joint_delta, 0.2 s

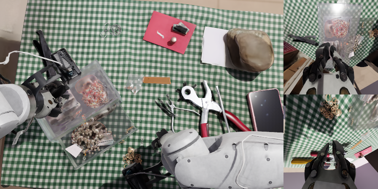R joints -11 -55 -26 -120 -56 -22 61, 244 -68 54, 12 15 -98, 81 56 19, 10. L joints 77 -42 -59 -118 46 -10 -65, 342 186 104, 28 -32 -90, -76 -65 -1, 0. Camera 215 -13 941, 17 1 -99, 7 -100 0

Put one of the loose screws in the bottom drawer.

R480462537526509491520490 L501500502502498499497500
